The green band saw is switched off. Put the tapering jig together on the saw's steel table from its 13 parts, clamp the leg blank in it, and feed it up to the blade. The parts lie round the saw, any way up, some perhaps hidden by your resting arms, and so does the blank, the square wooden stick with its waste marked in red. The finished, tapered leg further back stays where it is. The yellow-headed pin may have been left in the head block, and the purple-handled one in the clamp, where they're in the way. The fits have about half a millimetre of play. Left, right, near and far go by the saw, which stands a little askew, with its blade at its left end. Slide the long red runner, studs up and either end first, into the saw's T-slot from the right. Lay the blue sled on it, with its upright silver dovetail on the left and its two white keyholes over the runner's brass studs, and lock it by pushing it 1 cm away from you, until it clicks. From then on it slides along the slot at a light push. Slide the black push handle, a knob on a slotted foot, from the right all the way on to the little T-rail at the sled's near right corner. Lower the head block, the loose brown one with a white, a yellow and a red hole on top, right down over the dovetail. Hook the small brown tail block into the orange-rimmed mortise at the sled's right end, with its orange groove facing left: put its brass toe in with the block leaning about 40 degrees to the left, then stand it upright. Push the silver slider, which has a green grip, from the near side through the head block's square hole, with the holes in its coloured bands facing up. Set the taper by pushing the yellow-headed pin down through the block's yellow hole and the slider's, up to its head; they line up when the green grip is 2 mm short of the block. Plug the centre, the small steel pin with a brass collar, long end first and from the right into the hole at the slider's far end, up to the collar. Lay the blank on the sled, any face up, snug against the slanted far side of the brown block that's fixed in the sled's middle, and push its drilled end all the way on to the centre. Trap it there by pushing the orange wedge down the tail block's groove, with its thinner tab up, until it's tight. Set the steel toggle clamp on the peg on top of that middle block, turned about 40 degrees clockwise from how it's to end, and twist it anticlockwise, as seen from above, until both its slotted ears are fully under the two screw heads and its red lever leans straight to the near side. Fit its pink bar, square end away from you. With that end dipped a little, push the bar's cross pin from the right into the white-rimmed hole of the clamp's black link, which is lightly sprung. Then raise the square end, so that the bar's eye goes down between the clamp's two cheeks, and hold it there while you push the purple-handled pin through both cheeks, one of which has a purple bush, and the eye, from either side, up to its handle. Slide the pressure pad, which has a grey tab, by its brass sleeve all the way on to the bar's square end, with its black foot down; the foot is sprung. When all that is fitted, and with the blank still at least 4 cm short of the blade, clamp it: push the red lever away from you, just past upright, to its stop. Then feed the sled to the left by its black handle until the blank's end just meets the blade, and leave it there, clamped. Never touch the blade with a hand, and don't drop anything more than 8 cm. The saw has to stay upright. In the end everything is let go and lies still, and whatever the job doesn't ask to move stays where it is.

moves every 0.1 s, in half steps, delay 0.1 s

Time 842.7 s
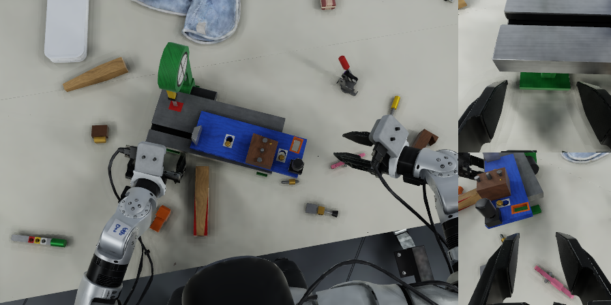C576 R554705306421549538550515585036e590672243 L471731311520556581597501475071e447706232

L511508513
L510508510
L508504508500502498460
L509500504500504498460
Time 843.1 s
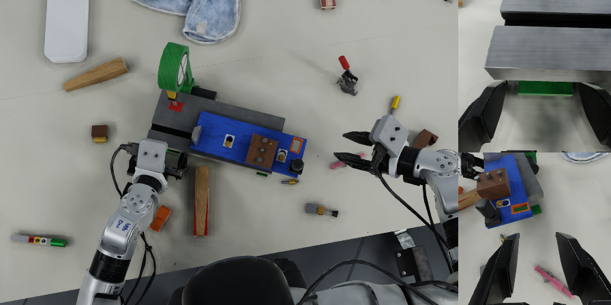C576 R554705306421549538550515585036e590672243 L472732312521556580597500475057e448706234

L508498502500502500460
L503500503500500500460
L503500503500500500460
L503500503500500500460
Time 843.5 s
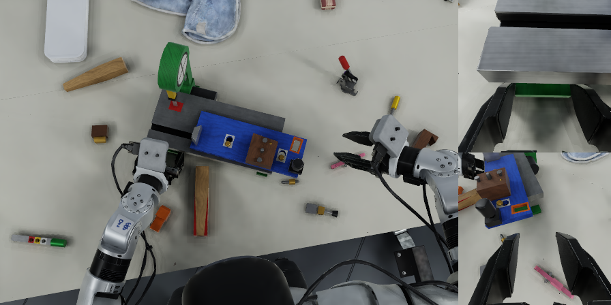C576 R554705306421549538550515585036e590672243 L472732313522555580597500474054e448707233

L503500503
L503500503
L503500503
L503500503
L503500503
L503500503
L503500503
L503500503
L503500503
L503500503
L503500503
L503500503
L503500503
L502500492
L500500484500496500490
L498498475500494500490
L494498472500494500490
L496498481
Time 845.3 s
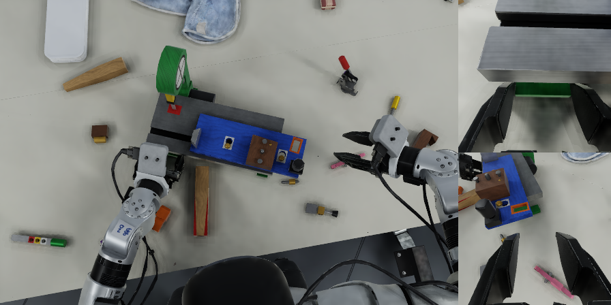C576 R554705306421549538550515585036e590672243 L471732310518555582598500478054e448707231

L496498483500498500490
L496500483498498502490
L494498480498496500490
L494498480
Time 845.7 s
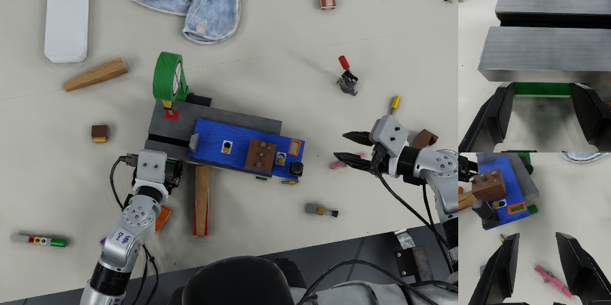C576 R554705306421549538550515585036e590672243 L471732307517555582598500480054e448708228

L494498480500498500490
L496498481500496500490
L497498485
L498498489
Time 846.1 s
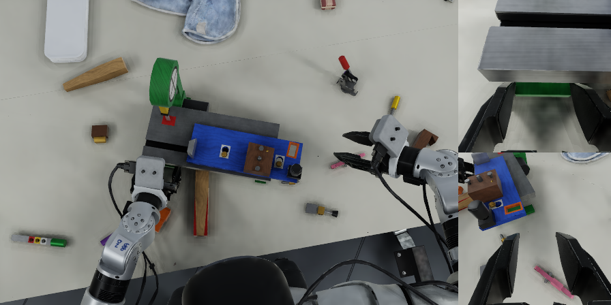C576 R554705306421549538550515585036e590672243 L470732304515555582598500482054e448708226

L499498496
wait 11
L500498492
L499498487
L498498489500502500514
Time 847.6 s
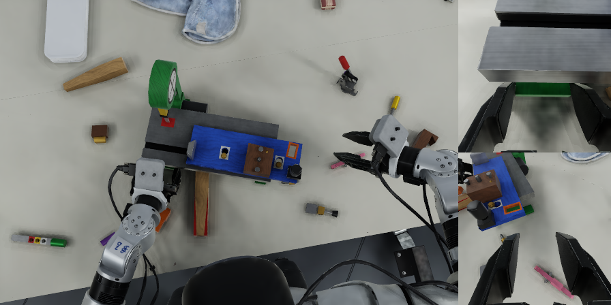C576 R554705306421549538550515585036e590672243 L470732303514555582599500483054e448708225

L499498494500502500514
L501500496500502500512
L507502497
L507502497
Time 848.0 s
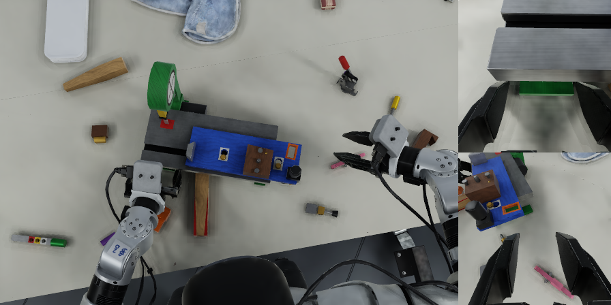C576 R554705306421549538550515585036e590672243 L469732303514555582599501483067e447708224

L507500497
L507500497
L505490489
L500482482
L497472479
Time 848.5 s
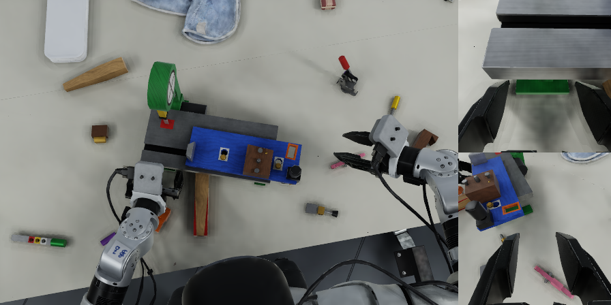C576 R554705306421549538550515585036e590672243 L470731301515555582598500482067e447708223

L494468480
L496466481
L494466480
L497478487
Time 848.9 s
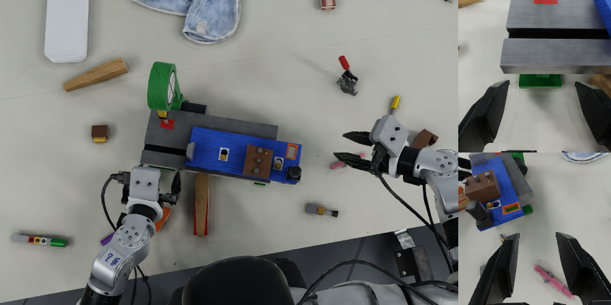C576 R554705306421549538550515585036e590672243 L469725298515555582598500482067e446707222

L497492493
hold
hold
hold
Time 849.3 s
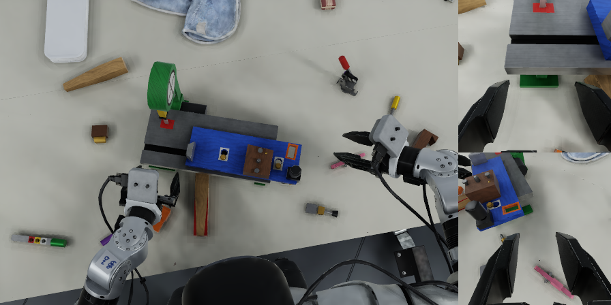C576 R554705306421549538550515585036e590672243 L469723297515555582598500482067e445706221

hold
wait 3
R515514495509490486500 L475484482497496497500
R530528493519480470500 L451468462494492492500
R530542474527464455500 L422448447493488486500
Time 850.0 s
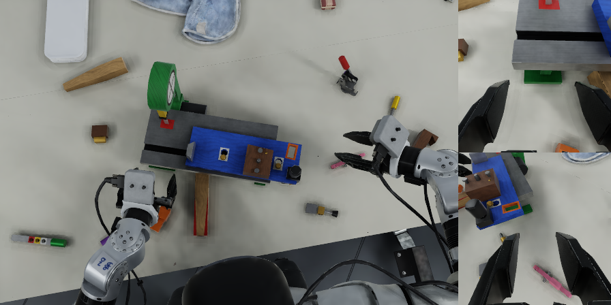C576 R556706306423552537547507588036e590672243 L464722294514557581599498485067e443704218

R519546459530452449500 L406436444494488482500
R508540446532442450500 L412424453500494484500
R500530445533436452500 L424414466505498485500
R500522447531434454500 L455440484507498489500
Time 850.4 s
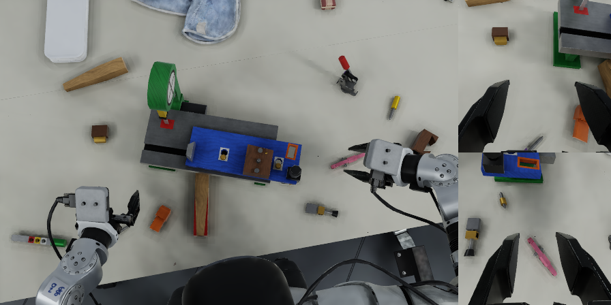C576 R558713298431568525516481597036e590671242 L449711285514559580599490489067e438697210

R503516451531432454500 L479468495506498493500
R514514458529434453505 L494490501
R524514465528436451505 L496498499
R540512476527440445505 L494500499
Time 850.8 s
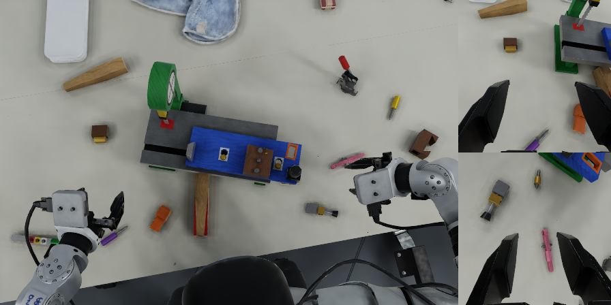C576 R559714291445582514471465589040e590668241 L447707284516556581599488489067e436694209

R552510487526444440500 L494500501
R572504506527454434500 L496500501
R586500519528462430500
R604492538531474427500
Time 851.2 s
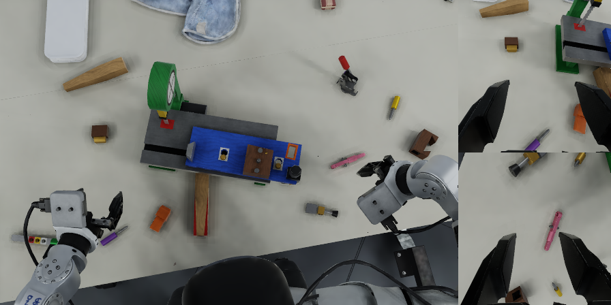C576 R569715291474595517435470569042e590667241 L446707284516557581599487490067e436694208

R618488549532482423500
R622494558533492426500
R625502563533496427500
R592526547525494446500
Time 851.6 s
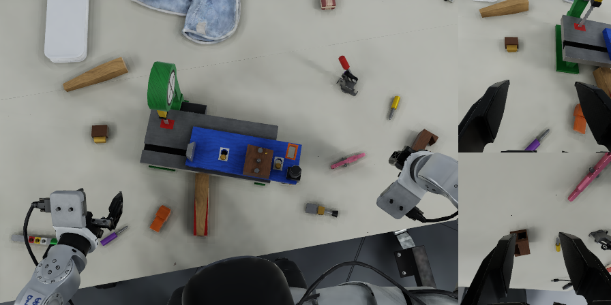C576 R587714301513592537420488558042e590666242 L446707284516557581599487490067e436694208

R559546528513490462500
R528538511505492479500
R516522500499496487500
R509508496
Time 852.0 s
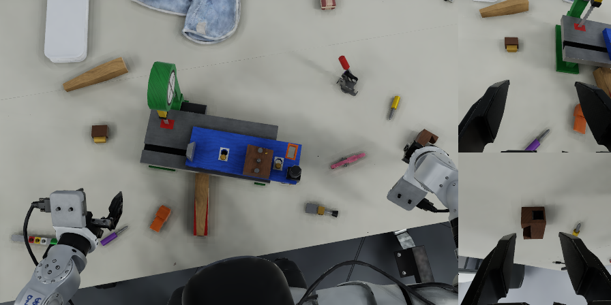C576 R594719304525587543417497555042e590668243 L446707284516556581599487490067e436694208

R505504497e500510498
R504502499e500510498
R505504497
R505502497
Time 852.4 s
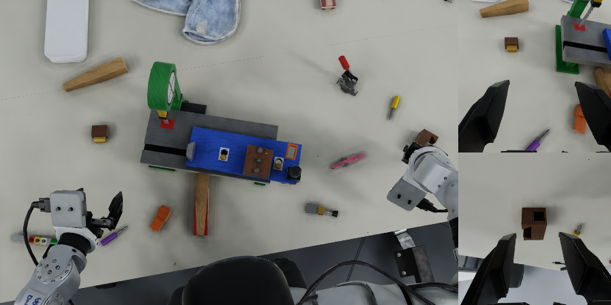C576 R593720304526587543416498554042e590668243 L446707284516556581599487490067e436694208

R503502497
R502502498
hold
hold
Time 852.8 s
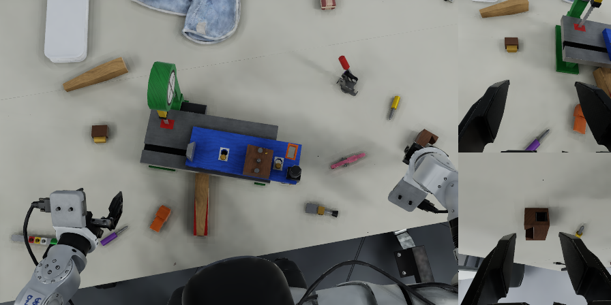C576 R594720304526587542416499554042e590669244 L446707284516556581599487490067e436694208

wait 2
R506510508
R509520512502502500500
R513524513
R512520509
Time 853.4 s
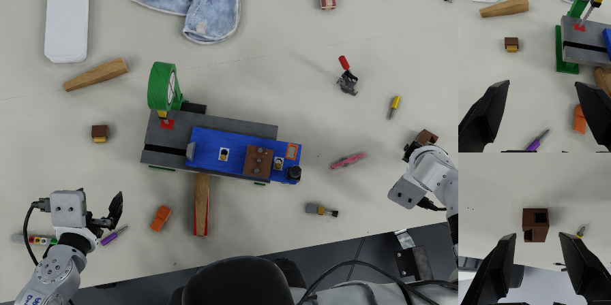C576 R595722306526586543416498555042e589669245 L446707284516556581599487490067e436694208

R512520503
R508518502
R505514503
R505514505
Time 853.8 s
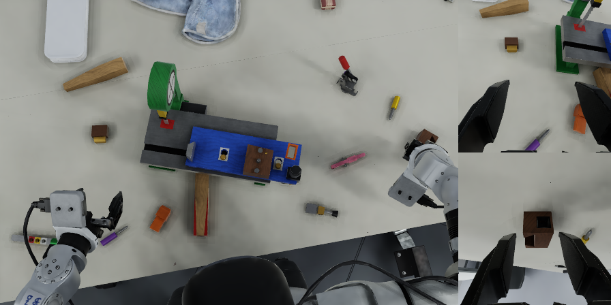C576 R596725307527586543417498555042e589671247 L446707284516556581599487490067e436694208

R507514506
R505514503
R504510501500500498460
R502504500500500498460
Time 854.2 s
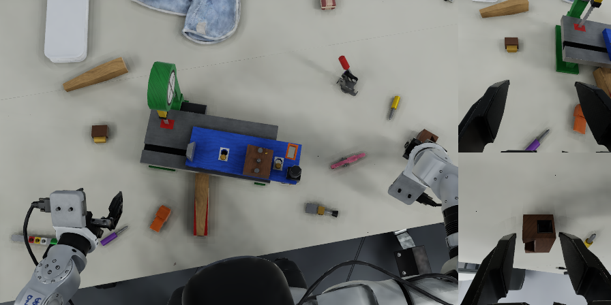C576 R597727308527586543417499555032e588673248 L446707284516556581599487490067e436694208

R500500502500498498469
R500500500500498500469
R500500500500500500469
hold
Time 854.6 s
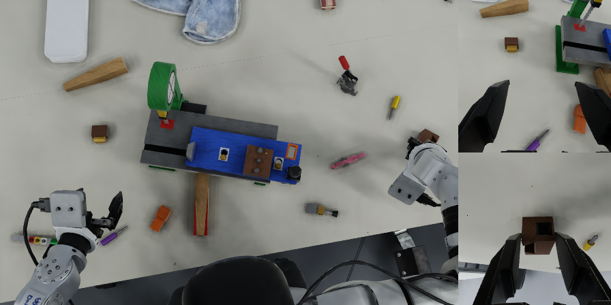C576 R597727308527586543417499555032e588673248 L446707284516556581599487490067e436694208

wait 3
R500492500
R500482500
R498474500
R495470505
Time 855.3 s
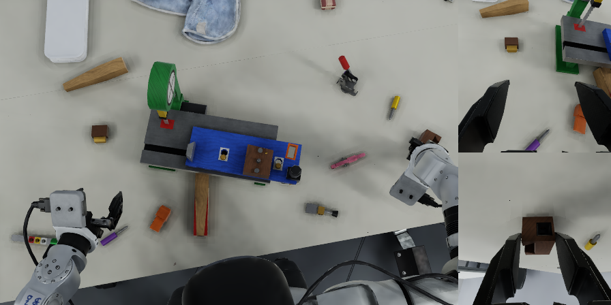C576 R598725308528586542417500556032e589671247 L446707284516556581599487490067e436694208

R467460501505498515490
R439450498508498527490
R400436500514492548490
R373424508520486564490
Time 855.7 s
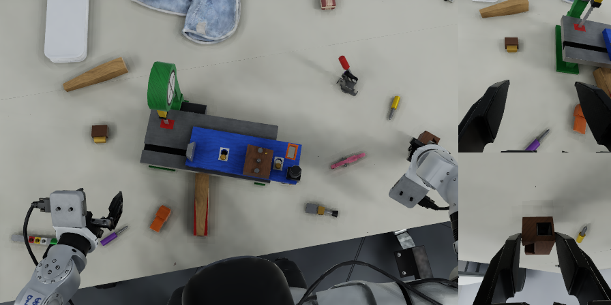C576 R591719306517588544417489555032e589669244 L446707284516556581599487490067e436694208

R362422502522480575490
R360420495520478576490
R361422487515478577490
R363424481510478580490
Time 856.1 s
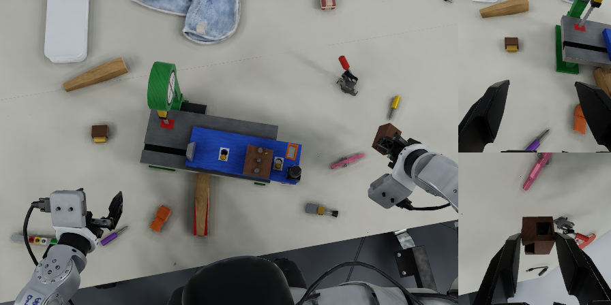C576 R568706305474581552426449543032e590671240 L446707284516556581599487490067e436694208

R365426471504478583490
R366424467499478584490
R369426462492480582490
R374428459485482583490
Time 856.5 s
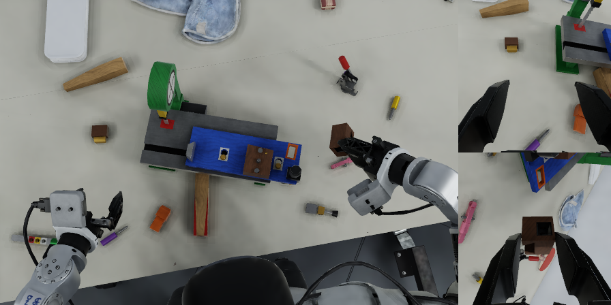C576 R547695300435559547452420535032e590674239 L446707284516556581599487490067e436693208

R377430456478486581490 L512498492500516508500
R379434454469488581490 L523496487503532515500
R380442450460490575490 L528494484504550526500
R380452448451490571490 L530494484508562528500
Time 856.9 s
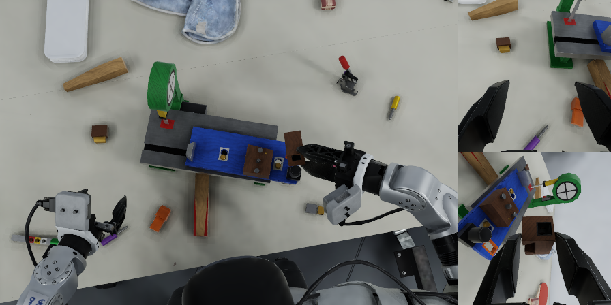C576 R527684293411529534489412546032e589676241 L450706282526557578596493473067e435691207

R379472446441490562490 L528496484509568533500
R377488445432490554490 L528498484509568531500
R380524442428492539490 L528500486509568533492
R384552441426490528490 L528502484507568532492
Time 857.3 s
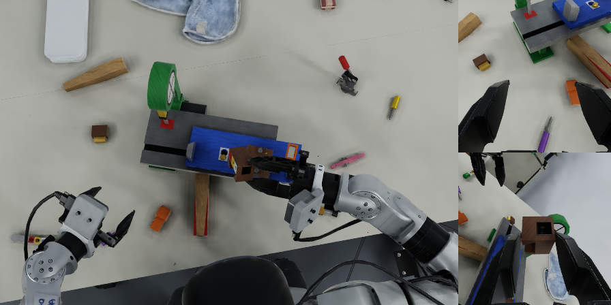C576 R506680286403505523513432572032e586682248 L455705280545560566576512436064e433684206

R395584439433488516490 L529506482507570532487
R403600439443488506490 L527508481507570530491
R421610443461492499490 L529512482506570530489
R432610448474494496490 L531516480506568530493
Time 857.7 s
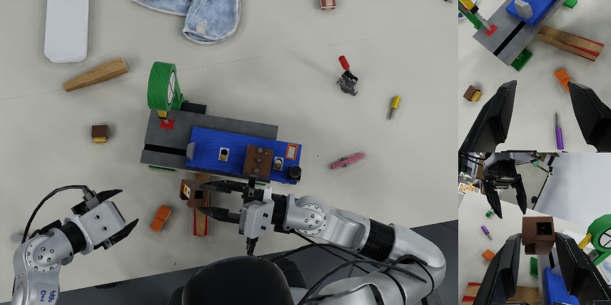C576 R489696278402504517514463592032e577696253 L461705277558567546538528412048e430680210

R452590456484496496490 L536524477504564530500
R466566461491498496490 L539530474502562527500
R481530473 L538534476501548521500
R488504481 L536538477498536516500
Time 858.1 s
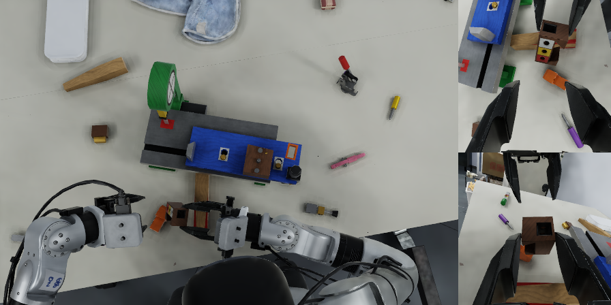C576 R483710273402510517513470594032e570704250 L468708274559576527498535406045e429678216

R493492486501496504490 L524528483498520508500
R492490488501496506490 L512514491497508503500
R492488488501496506490 L503504495
R494490490499496506490
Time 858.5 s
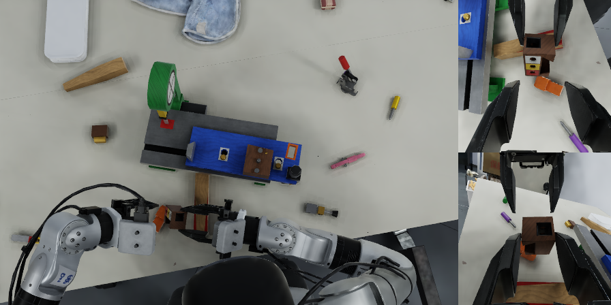C576 R483710272402509516513469594032e570704250 L471712272558578521488534407045e429678218

R495492493
R497494495
R499496496
hold
